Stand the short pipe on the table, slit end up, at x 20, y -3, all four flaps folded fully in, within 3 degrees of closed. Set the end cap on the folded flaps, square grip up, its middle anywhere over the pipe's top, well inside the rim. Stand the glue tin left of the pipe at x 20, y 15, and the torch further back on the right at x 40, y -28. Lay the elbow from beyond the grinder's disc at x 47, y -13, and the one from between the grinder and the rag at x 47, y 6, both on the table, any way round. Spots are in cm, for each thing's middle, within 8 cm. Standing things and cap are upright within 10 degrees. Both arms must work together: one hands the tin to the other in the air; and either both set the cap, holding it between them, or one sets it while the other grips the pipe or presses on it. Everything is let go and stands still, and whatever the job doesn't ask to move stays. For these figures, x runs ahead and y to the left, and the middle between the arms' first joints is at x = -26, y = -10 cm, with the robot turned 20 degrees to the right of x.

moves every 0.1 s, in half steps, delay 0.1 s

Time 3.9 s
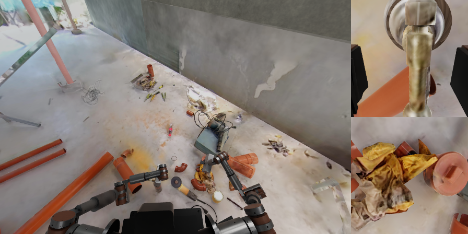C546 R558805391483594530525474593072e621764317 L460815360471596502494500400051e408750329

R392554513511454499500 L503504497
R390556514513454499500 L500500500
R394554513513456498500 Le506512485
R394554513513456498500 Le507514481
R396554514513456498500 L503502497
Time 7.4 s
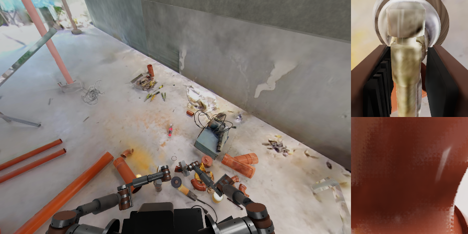C546 R516860406478591536462458582064e577761326 L460816360470595502494500400019e413751326

R500500500500500500460 L517474557495536495490
R500500500500500500460 L507482579493566488490
R500500500500500500460 L496488586493574488490
L491492589495578490490
L490492593498580491490
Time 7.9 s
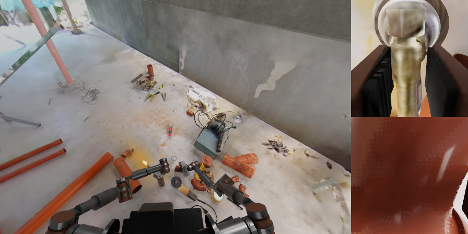C546 R516860406478591536461458582064e577761326 L464811379483598508439496421019e409743334

L493492590500580492490
L491492589504580495490e476482520
L489492590505580495490e479484515
L492494585507580498490
L491492589511580499490
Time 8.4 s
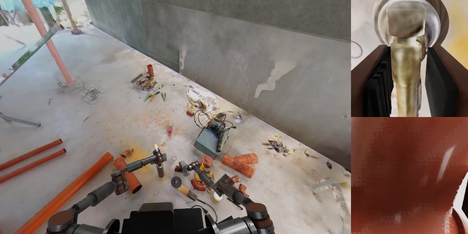C546 R516860406478591536461458582064e577761326 L463810403501598518401502490019e402735342

L491494589515578500490
L492496587516576501490e499476512
L493516560510550501490e516486502
L496534536506522500490
L499534518502508501490
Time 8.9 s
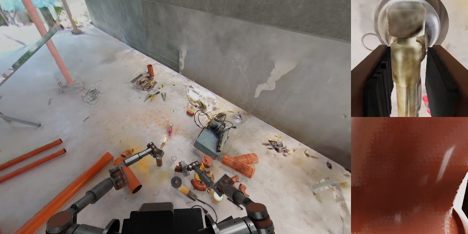C546 R516860406478591536461458582064e577761326 L460814423513596525411500546019e402729346

L499526510
L501514504
hold
hold
hold
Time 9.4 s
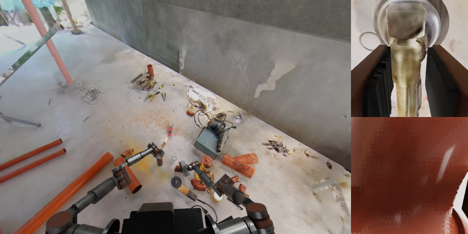C546 R516860406478591536461458582064e579762325 L460816425513596526412499547019e406727346

R505480491
R509458482
R512436479
R509414482
R510396486
R504376495
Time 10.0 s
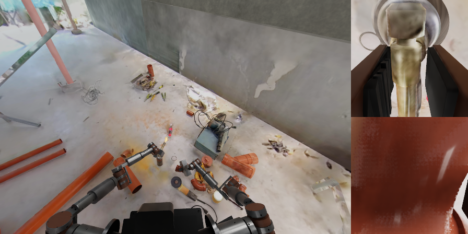C546 R519841401479591535461460583064e589764323 L460816425513596526411499546019e406727346

R492378483502496501490
R480384467500492500490
R455420437498484499490
R433456412500476500490
R423482399500474500490
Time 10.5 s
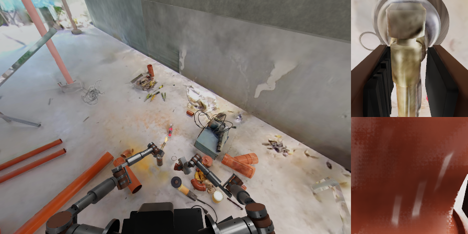C546 R510816388476591532452460578064e592764324 L460816425513596526411499546019e406727346

R423500397500474500490
R422504395500472500490
R422504393500472500490
R422506395499474502490
R422510395499474502490
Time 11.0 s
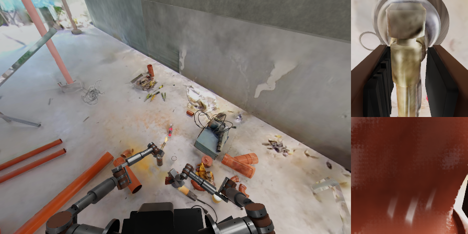C546 R489817359468592524434460563064e585767317 L460816425513596526411499546019e406727346

R431538406500476500490
R441564417502480501490
R463592446499488502490
R485614473498494499490
R499618489
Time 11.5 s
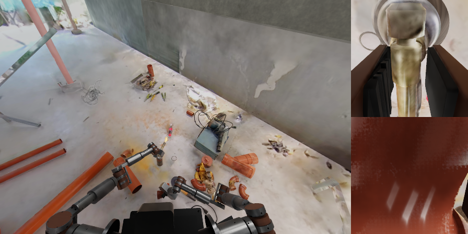C546 R477836343464591520425459552064e577771308 L460816425513596526411499546019e406727345

R502612494
R503582497
R505552495
R500532500
R500524500
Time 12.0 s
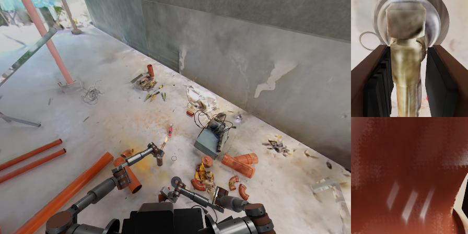C546 R476856341464591520425459552064e575772304 L460816425513596526411499546019e406727345

R500520500
R500520500
R500512500
hold
hold
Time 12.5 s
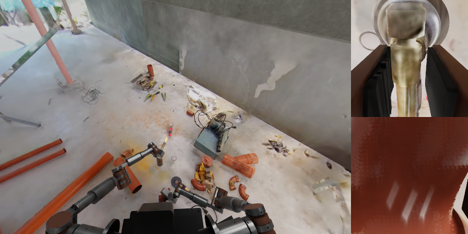C546 R477860341465592519425460552064e574772303 L460816425513596526411499546019e406727345

hold
hold
R500500500500500500514
R500500500500500500509
hold
hold
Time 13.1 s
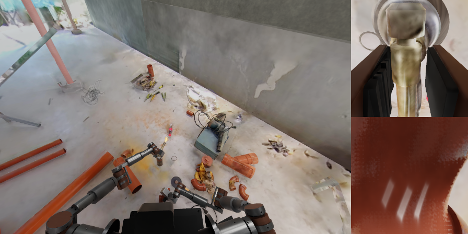C546 R477860341465591519425460552073e574772303 L460816425513596526411499546019e406727345

hold
hold
hold
R508480494
R515458490
R516438488
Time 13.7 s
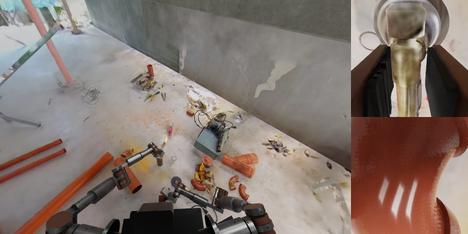C546 R477855340464591520425459552073e576772304 L460816425513596526411499546019e406727345

R522428488
R520406495499504502500
R522386502497510503500
R561422519485534502500
R595456538475556501500
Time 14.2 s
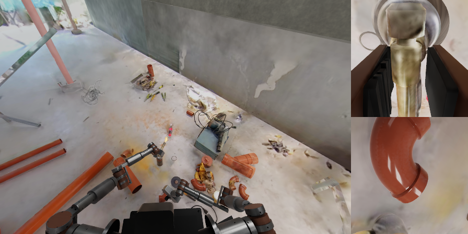C546 R486831340465592518433462564073e586773305 L460816425513596526411499546019e406727345

R610478544473564501500
R616490546475568499500
R614492545476568497500
R615494543476568497500
R614492545480570498500
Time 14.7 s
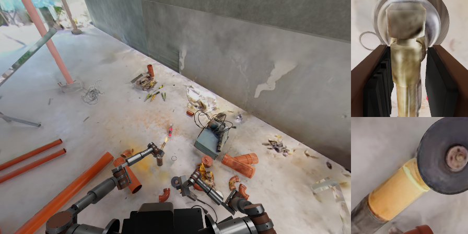C546 R518827352477597513488484598073e597775302 L460816425513596526411499546019e406727345

R613492547480570496500
R610492544483570495500
R611490542485570494500
R586492533489552495500
R561494526492538498500
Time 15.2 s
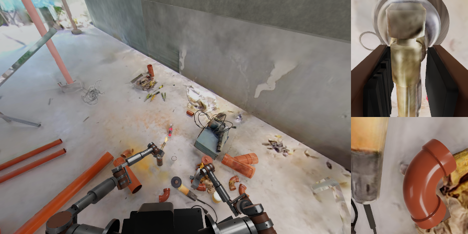C546 R547825363489599509548498588073e603775301 L460816425513596526411499546019e406727345

R532498513496520499500
R507500504
hold
hold
R505522497497500497500 L498500499500502500540
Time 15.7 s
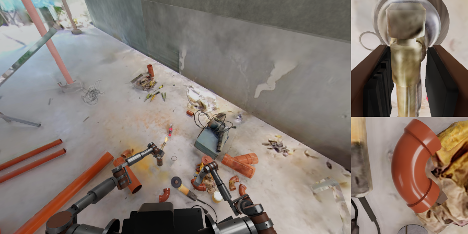C546 R551824365490599508556499583073e604775301 L460816425513596526411499546019e406727345

R510544495496498493500 L498500499500502500540
R515564492495498490500 L499500502500500500540
R515576490491498489500 L500500500500500500516
R513570491492498491500 L496474491
R510562493494500492500 L494452484
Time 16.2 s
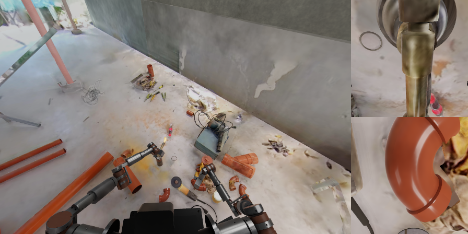C546 R554841363497600502554500584073e603776300 L462812424514596525412501547072e403728346

R505544495 L496434470
R501528496 L488430453
R503526497 L507466423496504501500
R502526499 L513512398490506505500
R501526498 L520532385490506505500
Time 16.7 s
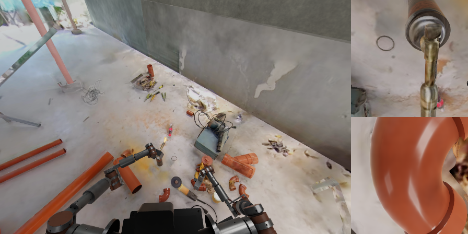C546 R555851362499600500555500584073e601776300 L461803407512597522412500548072e391736344

R501526498 L520538387491504504500e506574450
R501526498 L523540384489506503500e515578442
R501524498 L520542385489504503500
R501524498 L523542382489506503500
R501526498 L521542383488506505500
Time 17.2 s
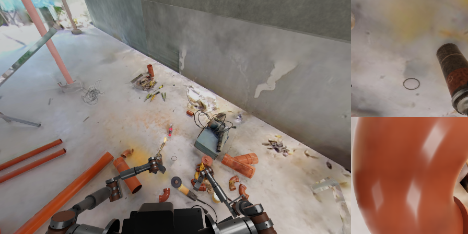C546 R555857363500600501554500584073e600776299 L466813376508599512414501552072e392752331

R501516498 L521542381488506505500e526560432
L523538384489506503500e530562423
L525540382487504501500
L522538388489504503500
L515530411491504504500
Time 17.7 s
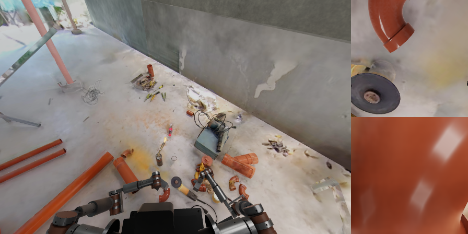C546 R555860362500600500555500584073e600776299 L472824345505600501417503555072e397764317

L512522435493504502500e522528446
L505512466e516520459
L505502491
hold
hold
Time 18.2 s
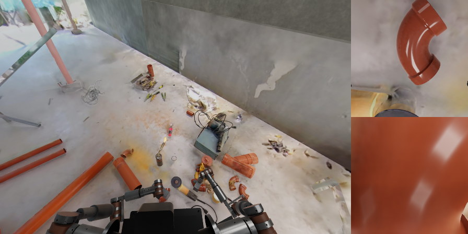C546 R555860362500600500555500584073e600776299 L474827335504600497418505557072e400768309

hold
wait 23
R500500500500500500460 L502524507503502497500
R500500500500500500460 L506546514505504495500
R500500500500500500460 L507566521507506496500
R500500500500500500460 L507576525512506495500e499518466
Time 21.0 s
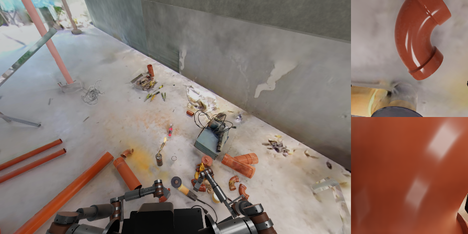C546 R556860362500600501554499584068e600776299 L477834339508600502420506559072e400769308

R500500500500500500460 L505574520510506495500e505518460
L506572516507504496500
L506552508
L501534502
L498528499
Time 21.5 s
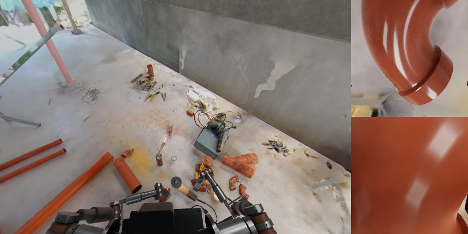C546 R556860362500600501554499584068e600776299 L477851344511599508422503562072e400771303

L499526498e507506481
L501528498e510506480
L501528496
L501526498
L501526498
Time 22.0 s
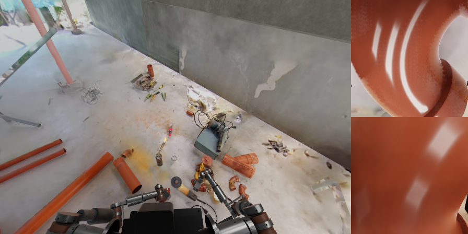C546 R556860362500600501554499584068e600776299 L477858343511599508422503562072e402772301

L501526498
L501526498
L500514500
hold
hold
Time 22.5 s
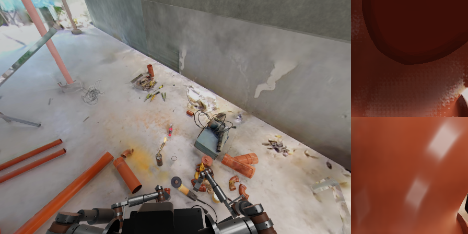C546 R556860362500600501554499584068e600776299 L477863343510599508422503562073e404771301

hold
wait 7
L500500500501502498460
L500500500501502498460
L498502499500500500460
L500500500500500500460
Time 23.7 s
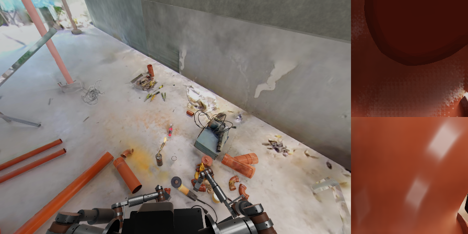C546 R556860362500600501554499584068e600776299 L478863343511599508422504563069e404771300

L501500498500500500460
hold
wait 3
R500476500 L499474502
R498452501 L499450502
R498426501 L488434521504488499490
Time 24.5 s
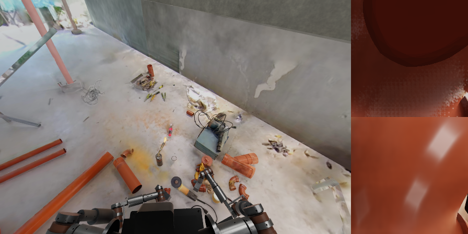C546 R555855361500600500554500584068e600776299 L478858343511599508422504563069e402772300

R497408503 L474422540507476498490
R496390505 L457422565512462493490
R496372505 L444424588517450492490
R471380500504498501490 L435434596517450492490
R442392492503496503490 L432440599516450488490
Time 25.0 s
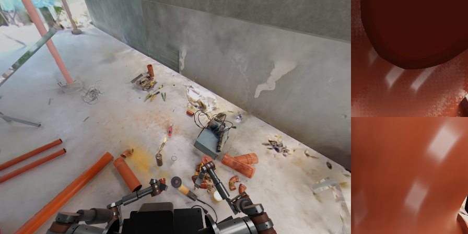C546 R553825361501600500554499584068e599774304 L466837361511597524405503530069e394773302

R404434479503492505490 L429458602514454487490e452492528
R378474476503492503490 L426472608514460487490e450486538
R370492467501492502490 L422486613513464489490
R370500467501490504490 L423498611512464489490
R371502465501490504490 L423508609512466487490
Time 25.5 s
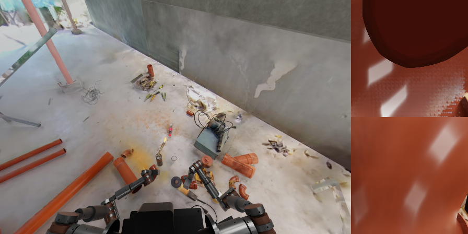C546 R523817353497600501548500588068e580772307 L446832390510591539401514492069e384771307

R371502465503492503490 L423516609513466485490e468484531
R369502465501492502490 L424530607513464483490e475482530
R371502465501490504490 L424536607513464483490
R381526466501492504490 L429550594511468484490
R389546466501492502490e439468503 L436560586510470486490
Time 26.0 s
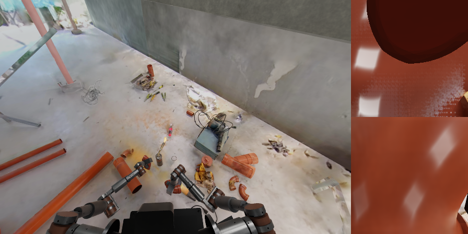C546 R488820344493600503541500591067e559767305 L425841419508584554413532463069e381767314

R427578477e468478510 L463566548507484491490
R465608490 L491568510
R489614495 L498548499
R499614496 L497530497
R503582497 L500522500
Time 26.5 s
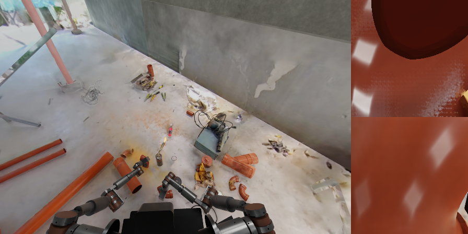C546 R477847342493600504539499592067e551762305 L420855426508582557417537458069e385763319

R503552497 L502520501
R500532500e497490518 L500512500
R500522500e501490519 Le493494509
R503522503 Le491496508
R499520502
